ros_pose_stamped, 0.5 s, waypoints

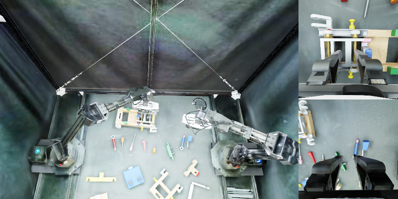R 136 -217 184, 11 18 -98, -15 -97 -19, 20. L 234 26 67, -27 3 -96, 8 100 0, 26. Camera -215 28 1236, 44 -2 -90, 1 -100 3
right_pose: {position: {x: 0.1357, y: -0.2166, z: 0.1845}, orientation: {x: -0.991, y: 0.080, z: -0.049, w: 0.093}}
right_gripper: {position: 0.0204}
left_pose: {position: {x: 0.2342, y: 0.0255, z: 0.0671}, orientation: {x: -0.040, y: -0.989, z: -0.008, w: 0.139}}
left_gripper: {position: 0.0258}

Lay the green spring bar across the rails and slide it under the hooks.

right_pose: {position: {x: 0.0895, y: -0.1855, z: 0.1371}, orientation: {x: -0.994, y: 0.017, z: -0.107, w: 0.028}}
right_gripper: {position: 0.0207}
left_pose: {position: {x: 0.2424, y: 0.0242, z: 0.0978}, orientation: {x: -0.041, y: -0.989, z: -0.008, w: 0.139}}
left_gripper: {position: 0.0269}
